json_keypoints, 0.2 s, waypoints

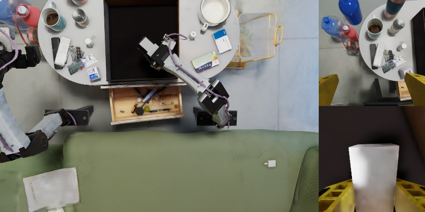R 294 -75 51, 14 -9 -99, -47 -88 1, 47. L 279 428 308, 48 0 -87, 1 -100 0, 94. Camera 151 2 1101, -8 -7 -99, 1 -100 7
{"right": {"points": [277.7, -64.4, 169.0, 310.2, -45.5, 50.3, 278.8, -104.4, 51.1]}, "left": {"points": [220.5, 427.6, 412.6, 279.4, 370.9, 307.8, 277.9, 485.3, 307.5]}}

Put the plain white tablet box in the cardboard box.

{"right": {"points": [278.4, -61.0, 158.7, 309.6, -44.2, 40.0, 281.2, -98.8, 40.8]}}
